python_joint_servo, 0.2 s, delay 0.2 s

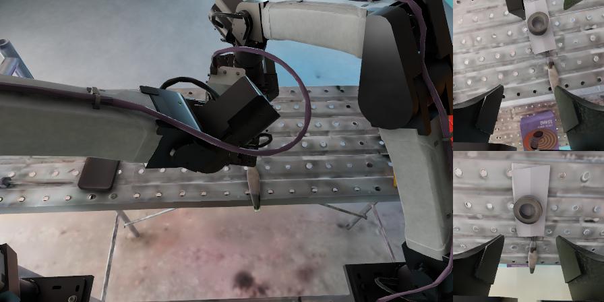R joints 34 131 112 -54 11 31, 409 -68 106, 34 0 -94, 3 -100 1, 86. L joints -66 101 68 -22 -40 -42, 251 -8 154, 76 -14 -63, -19 -98 -1, 86. Camera -82 2 598, 58 -4 -81, -4 -100 1
right.servo_j([0.599, 2.291, 1.946, -0.938, 0.197, 0.542])
right.gripper.move(0.086)
left.servo_j([-1.151, 1.761, 1.179, -0.381, -0.695, -0.728])
left.gripper.move(0.086)

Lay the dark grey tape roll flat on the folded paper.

right.servo_j([0.598, 2.243, 1.968, -0.985, 0.196, 0.551])
right.gripper.move(0.087)
left.gripper.move(0.087)
